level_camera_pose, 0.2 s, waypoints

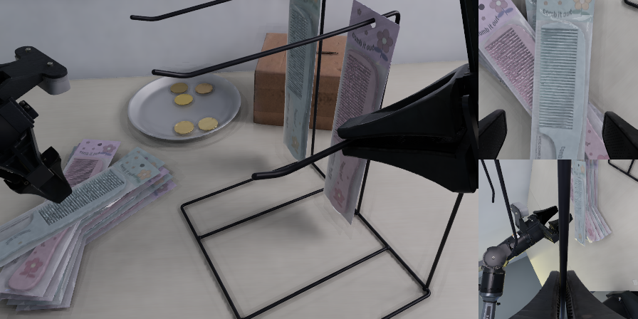R 71 167 191, -77 46 44, 27 86 -43, 4. L -245 342 340, 16 97 19, 71 2 -70, 73. Camera 450, -3 69 72, 100 4 0
R518542298423546544527586457004 L439586335516597519571502430073

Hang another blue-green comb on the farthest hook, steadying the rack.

R518542298423546543527586457000 L439586335515597517571501430073
